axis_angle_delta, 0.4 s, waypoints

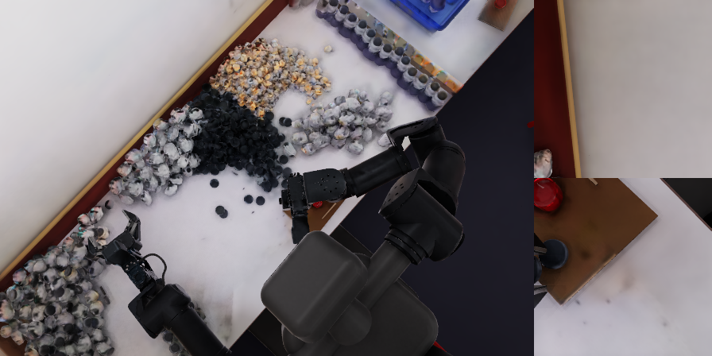R 220 -159 39, 0 0 -100, 68 73 0, 27. L 567 238 168, 96 -13 -24, -15 -99 -3, 107. Camera 175 7 1433, 11 -12 -99, -74 -67 0

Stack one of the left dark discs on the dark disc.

right position: -1.7 -0.3 -0.2; rotation: 0.03 -0.14 -0.99 2.3; gripper: 1.2
